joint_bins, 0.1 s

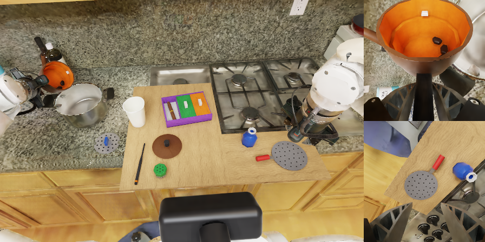R joints 99 -53 -85 -119 35 -13 68, 344 -309 210, 23 -14 -96, 78 62 10, 43. L joints -41 -25 51 -70 -35 19 -23, 639 565 194, 79 25 -56, -44 -40 -80, 21. Camera -21 27 722, 65 -1 -76, -4 -100 -3

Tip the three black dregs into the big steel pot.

128 128 128 128 128 128 128 130 127 132 132 118 139 130 141 0
